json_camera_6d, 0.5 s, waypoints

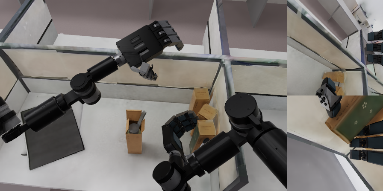R 237 149 901, 89 -42 -18, 28 82 -50, 50, tips -110 -58 136, -121 -126 133, -90 -137 134, -65 -155 128. L 55 -120 846, 12 27 96, 35 -91 21, 114, tips -112 42 144, -161 175 130, -136 197 129, -110 216 121. Camera 1032, 0 -59 -81
{"right": {"position": [0.237, 0.149, 0.901], "rotation": [-0.360, -0.395, -0.845, 0.284, 0.817, -0.502], "gripper": 0.050, "thumb": [-0.110, -0.058, 0.136], "index": [-0.121, -0.126, 0.133], "middle": [-0.090, -0.137, 0.134], "ring": [-0.065, -0.155, 0.128]}, "left": {"position": [0.055, -0.120, 0.846], "rotation": [-0.927, -0.313, 0.205, 0.354, -0.911, 0.210], "gripper": 0.114, "thumb": [-0.112, 0.042, 0.144], "index": [-0.161, 0.175, 0.130], "middle": [-0.136, 0.197, 0.129], "ring": [-0.110, 0.216, 0.121]}}

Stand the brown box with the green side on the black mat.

{"right": {"position": [0.237, 0.149, 0.901], "rotation": [-0.360, -0.390, -0.848, 0.287, 0.818, -0.498], "gripper": 0.049, "thumb": [-0.111, -0.058, 0.136], "index": [-0.121, -0.126, 0.133], "middle": [-0.090, -0.137, 0.134], "ring": [-0.066, -0.155, 0.128]}, "left": {"position": [0.103, -0.105, 0.833], "rotation": [-0.976, -0.075, 0.204, 0.157, -0.891, 0.426], "gripper": 0.114, "thumb": [-0.112, 0.041, 0.144], "index": [-0.161, 0.174, 0.130], "middle": [-0.135, 0.196, 0.130], "ring": [-0.110, 0.216, 0.121]}}
